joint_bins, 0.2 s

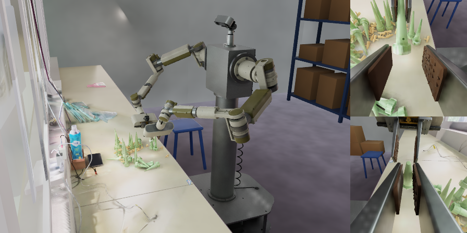R joints -30 57 -75 -14 -42 69, 480 -25 153, 1 98 -20, 100 -1 3, 11. L joints 18 57 -89 -115 45 56, 475 53 149, -5 -75 -65, -100 5 2, 35. Camera 941 1679 888, -32 -88 -34, -94 34 0

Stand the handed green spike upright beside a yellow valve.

129 130 131 122 124 130 0 125 122 150 100 160 176 129
